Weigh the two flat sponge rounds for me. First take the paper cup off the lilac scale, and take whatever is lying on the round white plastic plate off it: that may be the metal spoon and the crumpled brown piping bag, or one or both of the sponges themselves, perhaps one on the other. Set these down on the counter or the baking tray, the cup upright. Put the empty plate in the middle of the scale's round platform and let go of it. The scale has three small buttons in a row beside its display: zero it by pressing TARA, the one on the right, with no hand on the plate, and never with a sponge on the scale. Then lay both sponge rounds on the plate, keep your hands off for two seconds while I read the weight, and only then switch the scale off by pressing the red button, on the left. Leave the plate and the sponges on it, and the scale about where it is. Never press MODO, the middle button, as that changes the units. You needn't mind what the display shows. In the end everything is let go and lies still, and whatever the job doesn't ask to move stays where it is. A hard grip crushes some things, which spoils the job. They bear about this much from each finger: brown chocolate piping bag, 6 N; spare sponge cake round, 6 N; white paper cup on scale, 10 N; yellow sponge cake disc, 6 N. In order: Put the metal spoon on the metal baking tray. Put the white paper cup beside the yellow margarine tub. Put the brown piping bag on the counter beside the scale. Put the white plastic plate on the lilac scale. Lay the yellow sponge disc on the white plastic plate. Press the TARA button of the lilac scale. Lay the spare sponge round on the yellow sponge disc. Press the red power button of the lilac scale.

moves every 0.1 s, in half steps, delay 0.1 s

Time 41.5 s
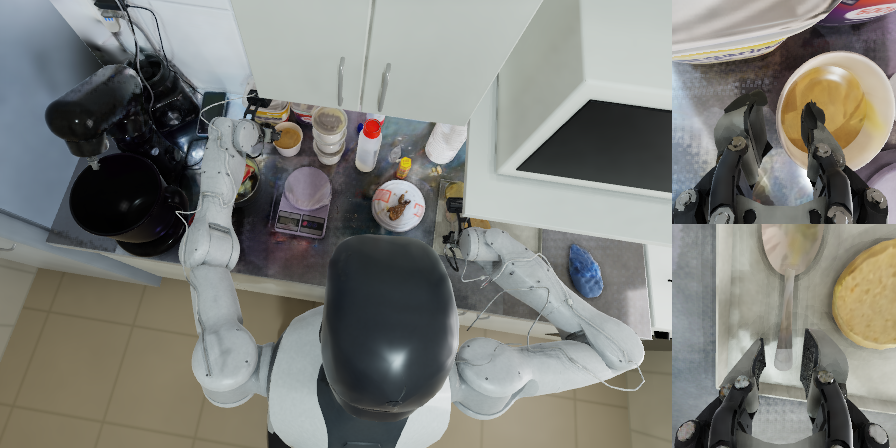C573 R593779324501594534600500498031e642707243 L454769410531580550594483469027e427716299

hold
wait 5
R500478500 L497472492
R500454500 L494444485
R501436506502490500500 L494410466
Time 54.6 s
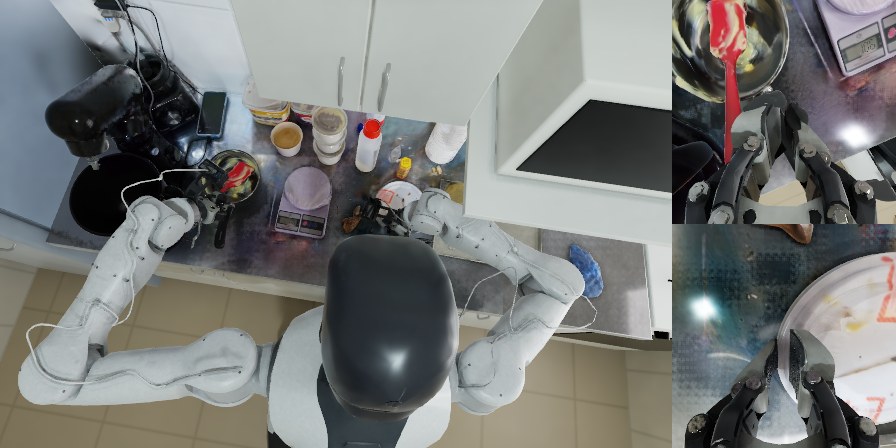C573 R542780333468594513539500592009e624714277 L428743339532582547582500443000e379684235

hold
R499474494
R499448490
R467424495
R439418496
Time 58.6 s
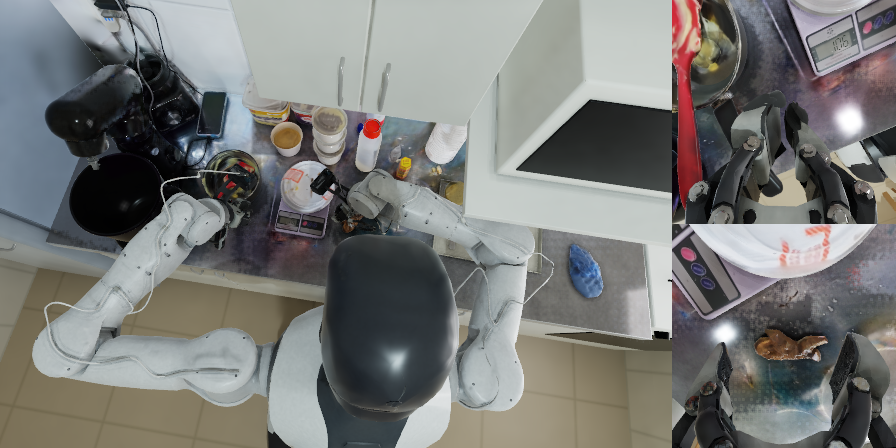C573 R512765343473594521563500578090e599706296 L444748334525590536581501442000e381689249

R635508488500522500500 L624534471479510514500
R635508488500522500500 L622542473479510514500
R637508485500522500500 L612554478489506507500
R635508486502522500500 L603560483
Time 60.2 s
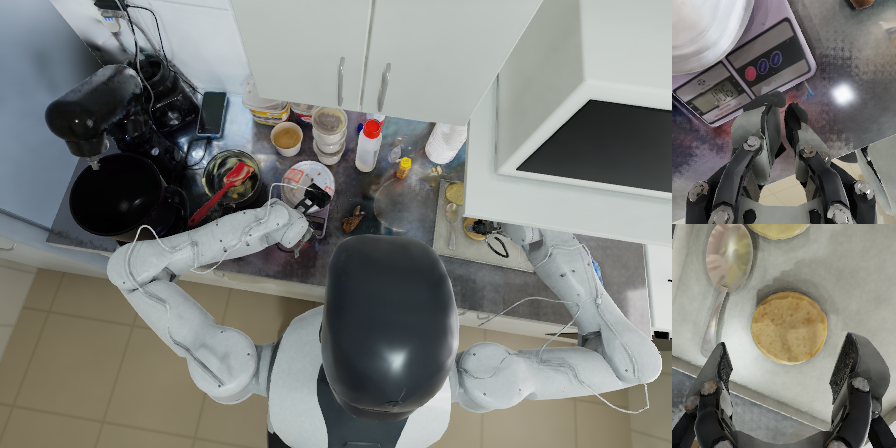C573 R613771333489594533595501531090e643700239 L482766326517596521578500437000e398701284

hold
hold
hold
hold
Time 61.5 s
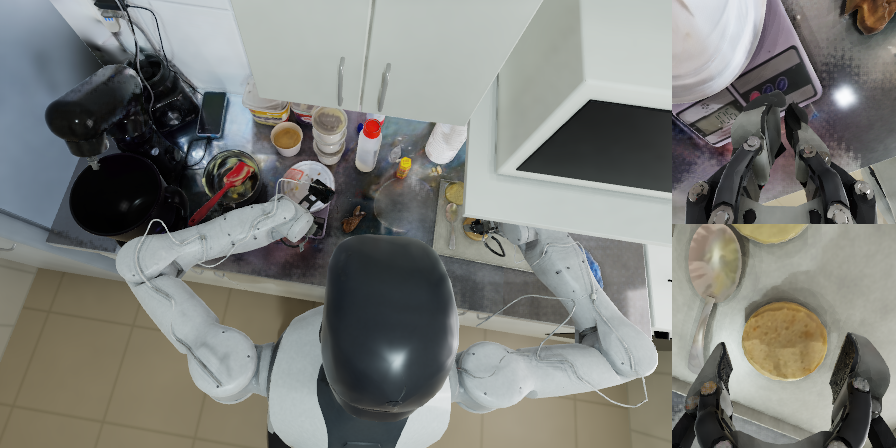C573 R612777335489594533595501531090e643701241 L485771331517596522578500438000e401702288

R500534502 L507534507
R502518500500502498485 L504520500
R502506498500502498485 L502508498
R500500500500500500491
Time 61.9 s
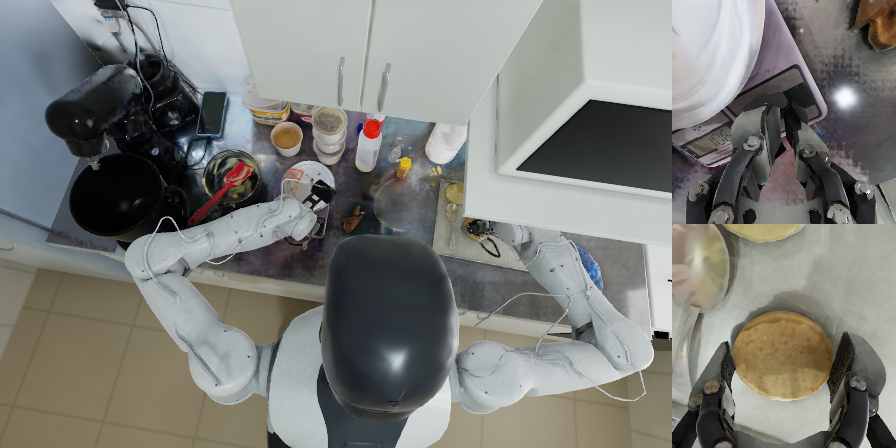C573 R612782335489594533595500530082e643702243 L486776333517596521578500438000e404704289

hold
hold
hold
R502470500500500500506
R502440500
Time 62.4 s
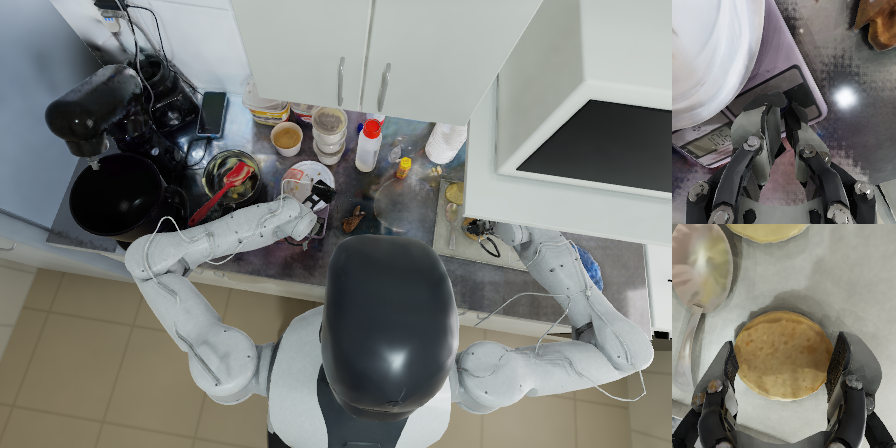C573 R612781335489594532595501530079e643702243 L486776333517596521578500438000e404704289

R499422508
R499424508
R498454504 Le500488502
R499480506 Le500488502
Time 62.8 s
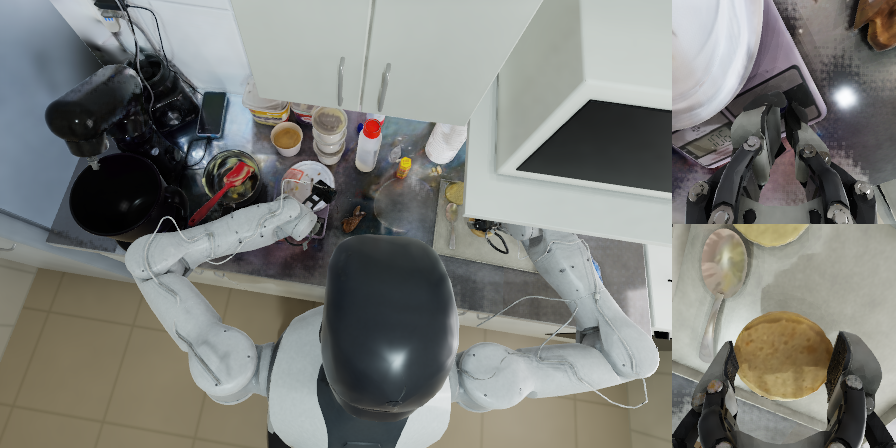C573 R613769335489594532595500530079e643701241 L486776333517596521578500437000e404704289

R498496500
R498496500
R498496502
R498496502
R498496502
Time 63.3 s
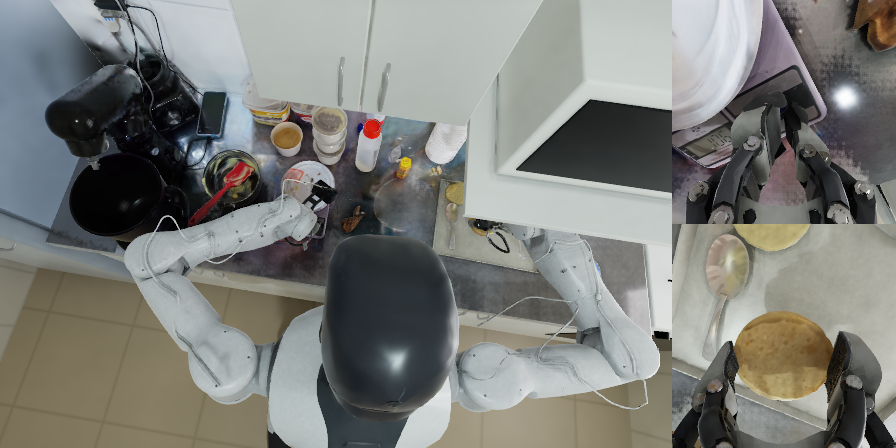C573 R613768335489594533595500530079e643700241 L486776333517596522578500437000e404703289

hold
hold
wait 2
R500500500500500500508
hold
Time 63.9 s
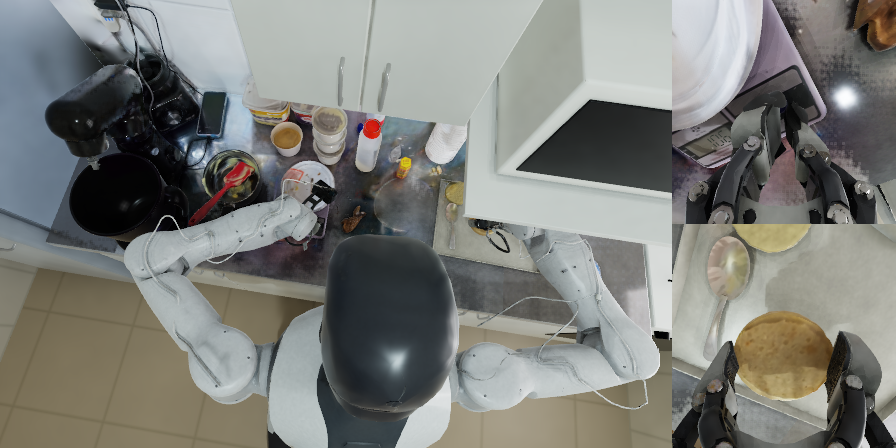C573 R612768335489594533595500530079e643700241 L486776333517596521578500437000e404703290

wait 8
L500502500
L500504500
L500504500
L500504500
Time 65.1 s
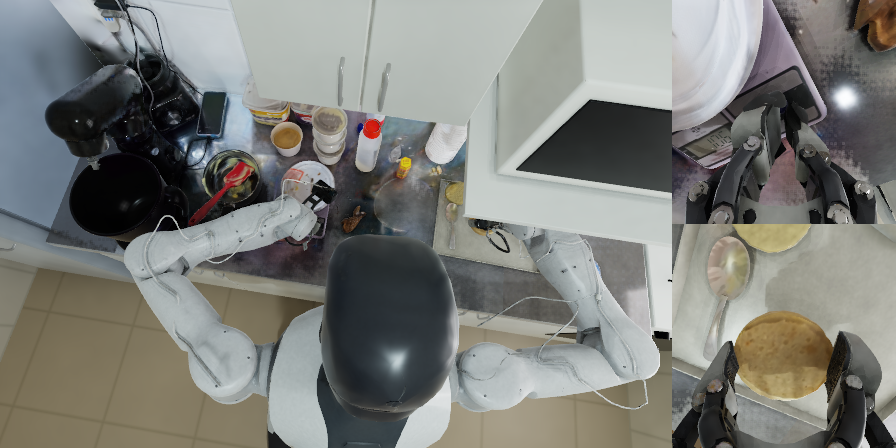C573 R612768335489594533595500530079e643700241 L486777333517596522578500438000e404703289

L502504500
L502506500
L502506498
L502504498
L502504500
L502506500
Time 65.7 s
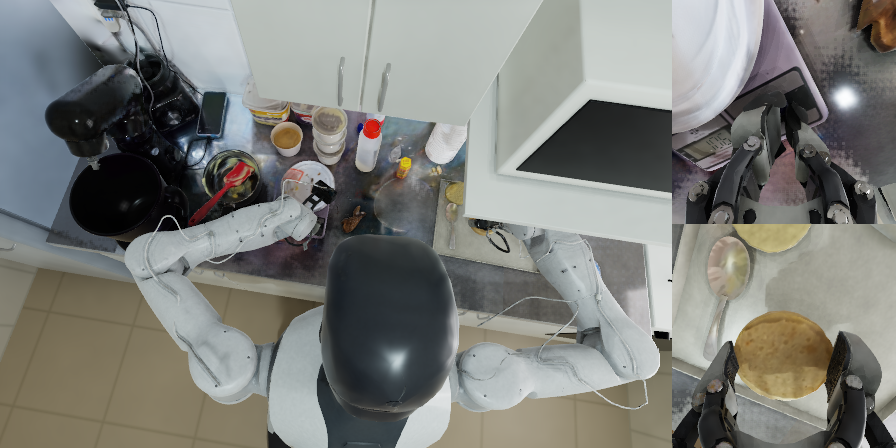C573 R612768335489594533595500530079e643700241 L486777333517596522578500438000e403703289

L502506500
L502506498
L500500500
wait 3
R470498501500496500500 L496476500
R440494502500494500500 L492452499
R398492507500488500500 L454438501510498495500
R374490509502484500500 L417438499515496488500
R361490515502482500500 L391448495515494488500
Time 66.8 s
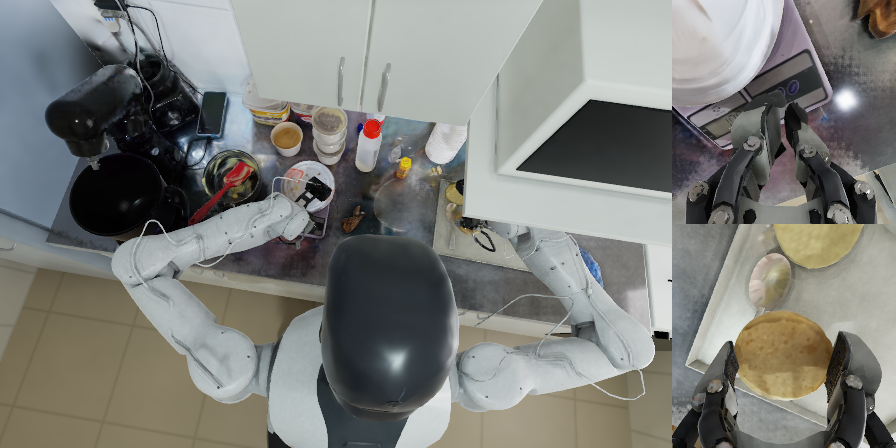C573 R599767336488594532594500534079e642701247 L480769333519595525579500438000e398699283

R361492517500484500500 L389452494517494488500
R361496521500484500500 L389458492515494488500
R364498523500482500500e446528596 L391460493515494490500
R364498526500482500500e436528595 L415470495511494493500
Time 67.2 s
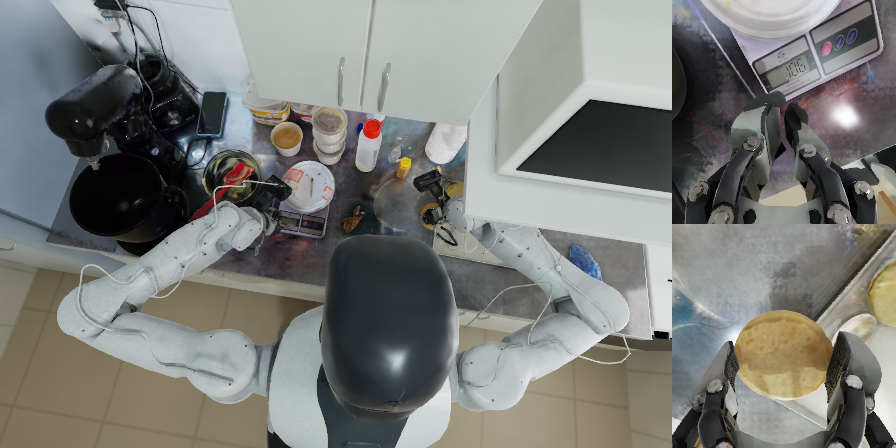C573 R571766340485594531590500545079e635704264 L458759332527589536580500441000e383693259

R362500527500484502500 L439478494508494495500
R364502526500484500500 L472488497
R366502526500484500500 L492496499
R364500528500484500500
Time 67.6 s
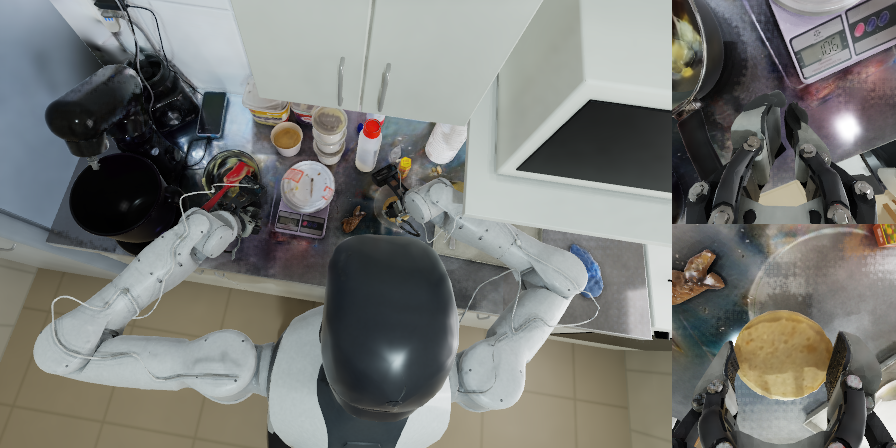C573 R544766345481594529584500555079e619708283 L447755332528587541582501443000e380689246

R366498530500484500500
R367498534500484500500
R369498536500484500500
R370500542500488498500
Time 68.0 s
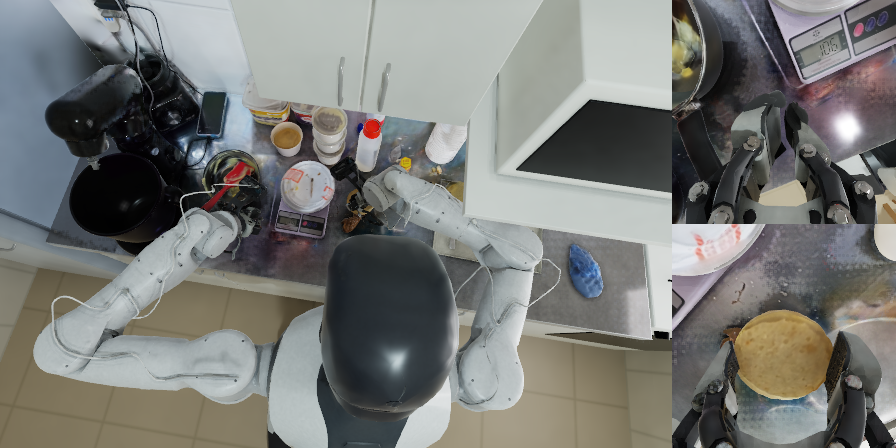C573 R516765352477594526577501564079e598708296 L447755332528587541582500443000e380689246

R370500546502490498500e365480532
R373500552502488500500e357478517
R379500557502486500500
R410516546500492500500
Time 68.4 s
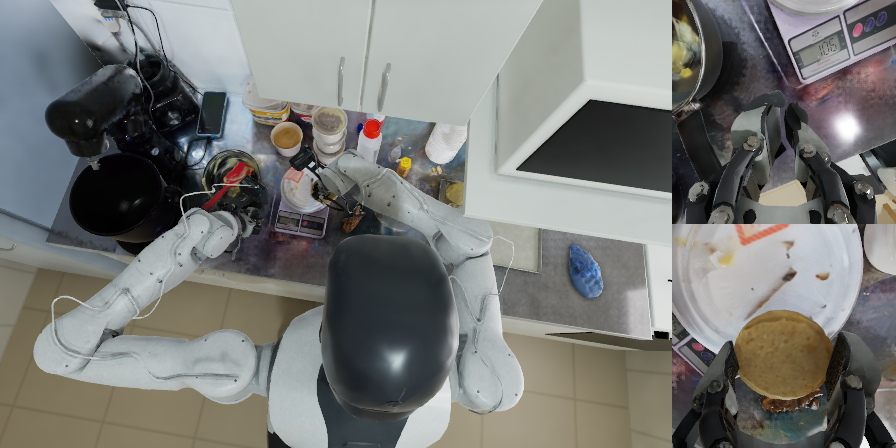C573 R490766361475594524570500571078e571706301 L447755332528587541582500443000e380689246

R439532529
R475538515
R492534503
R502520500500498498514
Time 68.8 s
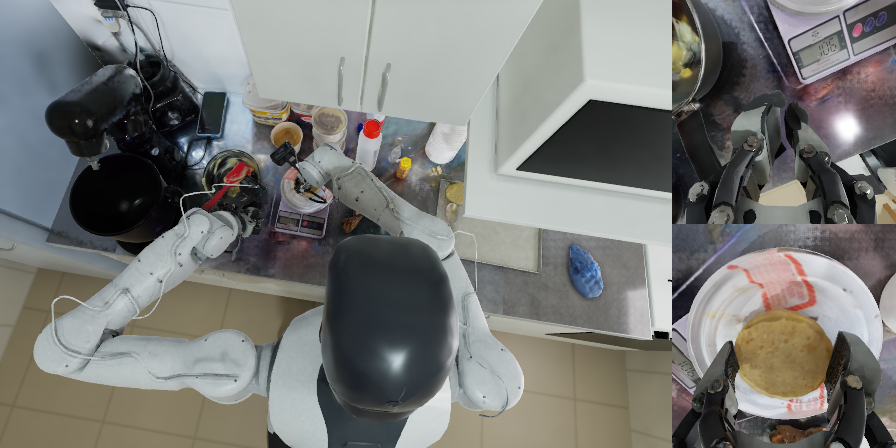C573 R479771367474594523568501573078e553705299 L447755332528587541582500443000e380689246

R500508498500498498512
R498502500500500500507
hold
hold
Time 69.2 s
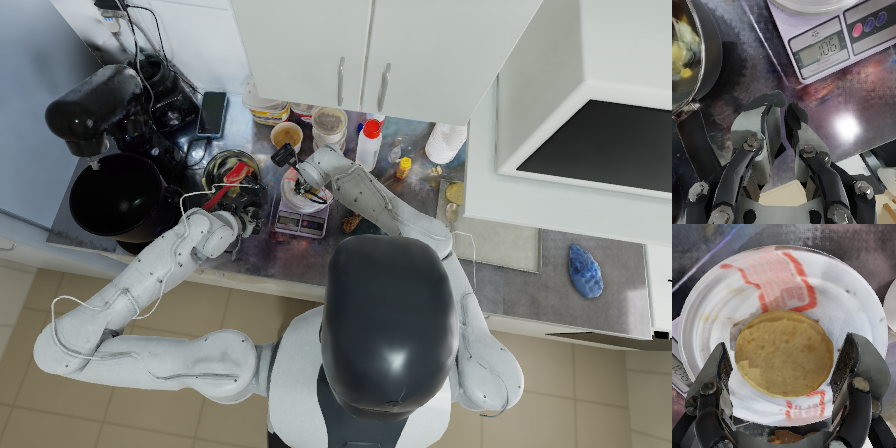C573 R479772367475594523568500573090e552706299 L447755332528587541582500443000e380689246

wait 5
R506474495
R511450493
R552452474502512502500
R591470452504524502500
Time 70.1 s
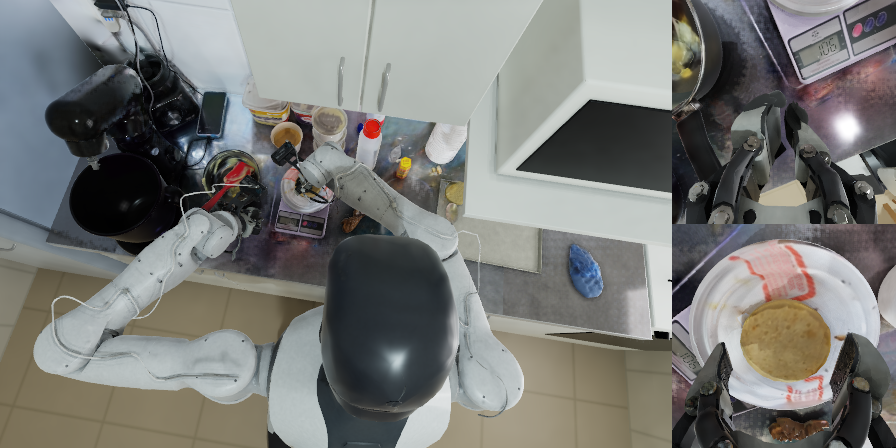C573 R482767365475594524569500572090e558705300 L447755332528587541582500443000e380689246

R616492441502524500495
R614502438502522500495
R619508449502522500500
R625508461502522500500
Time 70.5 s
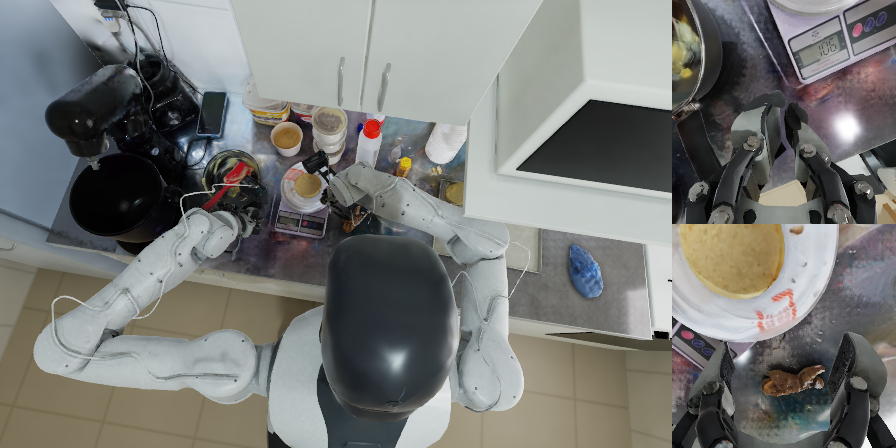C573 R504765354480593530582499558086e586706300 L447755332528587541582500443000e380689246

R630508478502528502500
R632508490502532502500
R633508500502534502500
R629508506502534500500
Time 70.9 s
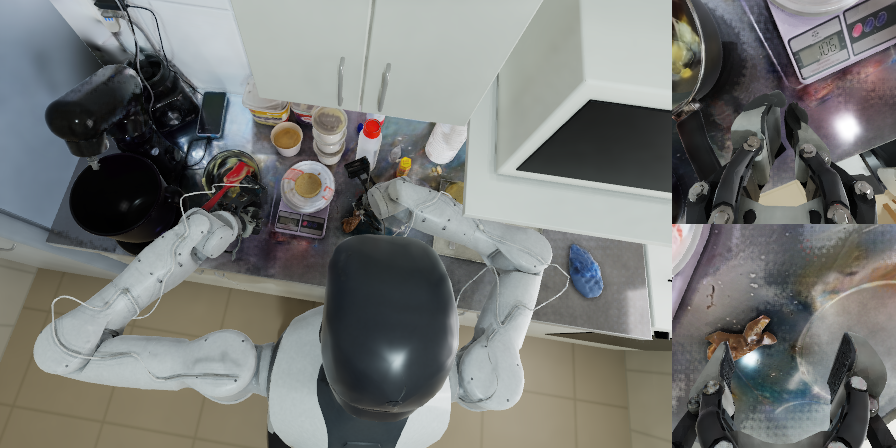C573 R530767351486592535592499540085e608708292 L447755332528587541582500443000e380689246

R630508512502532500500
R630506516502532502500
R633506520502532502500
R631508520502532502500
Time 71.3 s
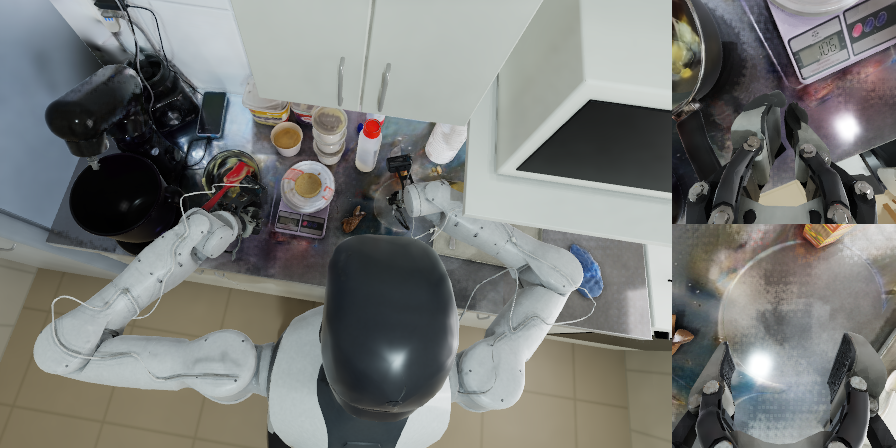C573 R557768354494592539598499518085e622708281 L447755332528587541582500443000e380689246

R631508520502532502500
R633508520502532500500
R629506521502530500500
R625506519502528502500e524514459
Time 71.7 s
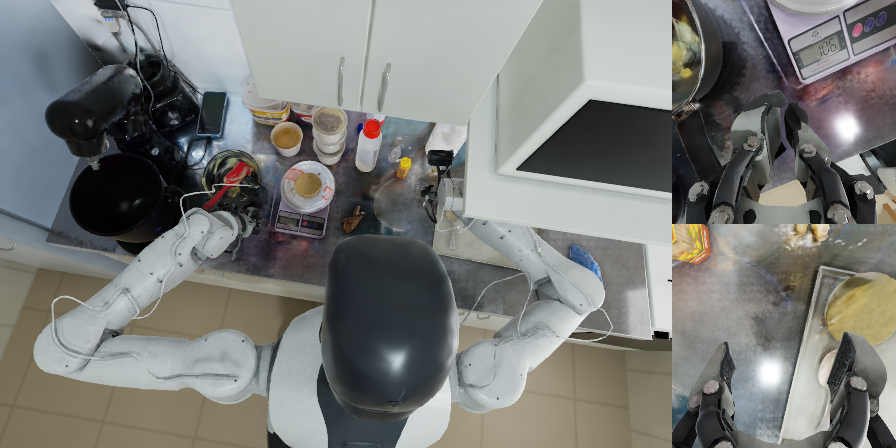C573 R583770358502591541600499496085e630709271 L447755332528587541582500443000e380689246

R600506514502524502500e515516470
R573508508500518502500
R535504504500508500500
R512498501
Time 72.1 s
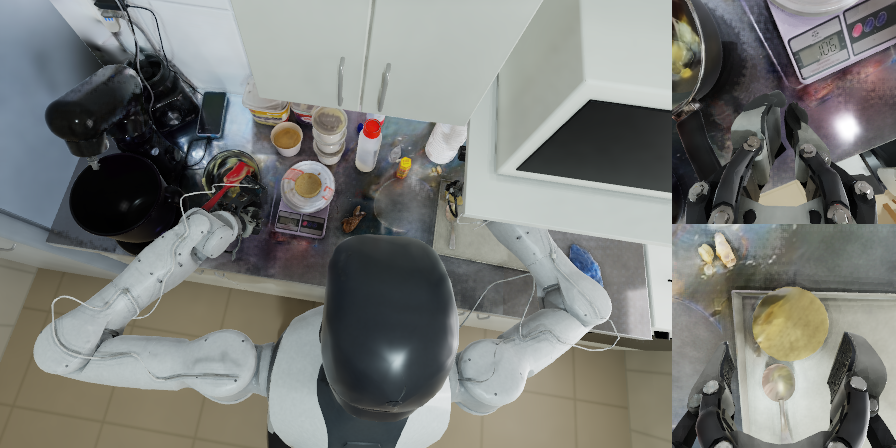C573 R600771361507591542598500482085e633710266 L447755332528587541582500443000e380689246

hold
hold
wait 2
R503516510
R506532521
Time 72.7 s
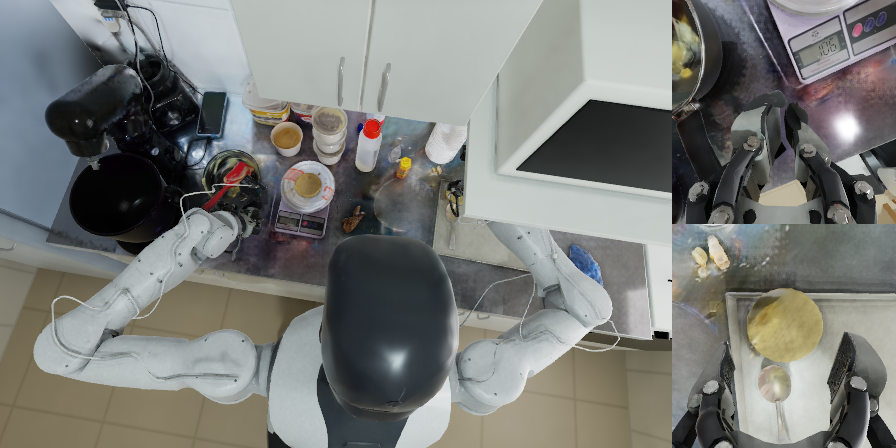C573 R601771361508590542598500481085e633711266 L447755332528587541582500443000e380689246

R504542518
R501542512
R500538504
R500536500
